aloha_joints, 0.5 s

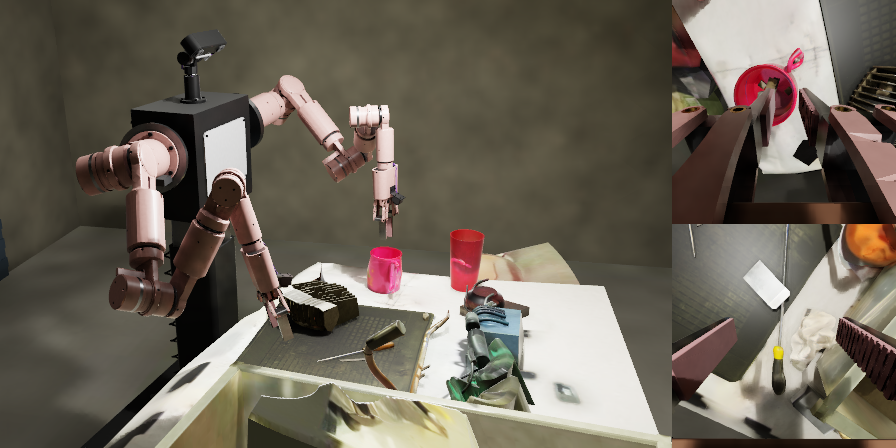R joints -72 55 122 -128 56 136 -17, 391 -432 174, 29 3 -96, 64 -75 17, 81. L joints -142 -100 125 -89 -33 124 -54, 427 186 177, 4 -1 -100, -24 -97 0, 22. Camera 940 -1614 885, -32 88 -34, 94 34 0
[-2.479, -1.740, 2.181, -1.560, -0.570, 2.168, -0.939, 0.27, -1.256, 0.955, 2.123, -2.237, 0.982, 2.374, -0.294, 1.00]

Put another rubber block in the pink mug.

[-2.418, -1.807, 2.489, -1.550, -0.310, 1.768, -0.907, 0.27, -1.256, 0.955, 2.123, -2.237, 0.982, 2.374, -0.294, 1.00]
